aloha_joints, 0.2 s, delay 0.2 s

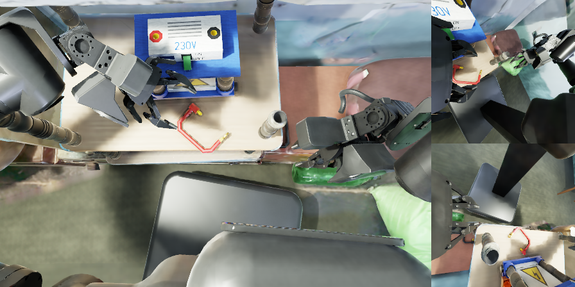R joints -42 -67 52 -150 -26 64 63, 248 -134 116, -17 41 -90, 98 19 -10, 32. L joints -93 74 -105 -122 43 0 -62, 323 129 187, -25 -71 -66, -87 46 -17, 73. Camera 168 55 730, 16 1 -99, 5 -100 0
[-1.629, 1.283, -1.833, -2.122, 0.744, 0.000, -1.090, 0.70, -0.732, -1.169, 0.914, -2.621, -0.456, 1.109, 1.103, 0.30]

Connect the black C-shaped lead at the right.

[-1.686, 1.279, -1.889, -2.523, 0.454, 0.441, -0.906, 0.31, -0.452, -1.282, 0.729, -2.488, -0.743, 1.183, 0.731, 0.31]
